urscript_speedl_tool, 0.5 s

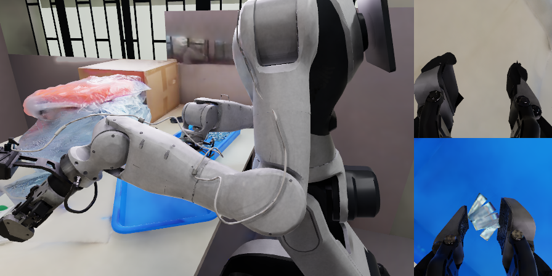R -97 479 731, -30 83 -47, -84 0 55, 32. L -373 357 426, -78 57 -26, -31 0 95, 51. Camera 534, 0 39 92, 100 0 0

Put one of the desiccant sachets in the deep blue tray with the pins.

speedl(in_tool([0.059, -0.001, -0.086, 0.00, 0.00, 0.00]), a=5) # right
rq_move(255) # right
speedl(in_tool([0.000, 0.000, 0.000, 0.00, 0.00, 0.00]), a=5) # left
rq_move(147) # left
